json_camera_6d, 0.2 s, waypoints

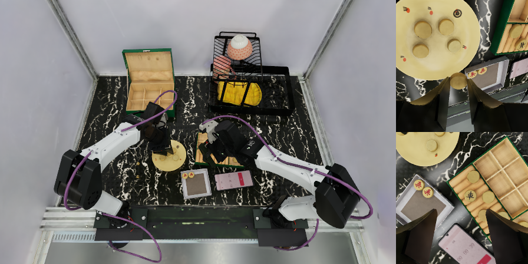R 49 84 913, -56 0 83, 65 -61 45, 70. L -121 81 950, 34 29 89, 94 -19 -30, 24. Camera 950, -1 -51 -86
{"right": {"position": [0.049, 0.084, 0.913], "rotation": [-0.503, -0.793, -0.345, 0.655, -0.610, 0.446], "gripper": 0.070}, "left": {"position": [-0.121, 0.081, 0.950], "rotation": [-0.081, -0.938, 0.338, 0.936, -0.189, -0.299], "gripper": 0.024}}

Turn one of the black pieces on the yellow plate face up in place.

{"right": {"position": [0.035, 0.056, 0.847], "rotation": [-0.148, -0.736, -0.660, 0.574, -0.608, 0.548], "gripper": 0.072}, "left": {"position": [-0.083, 0.048, 0.885], "rotation": [-0.067, -0.868, 0.491, 0.674, -0.402, -0.620], "gripper": 0.014}}
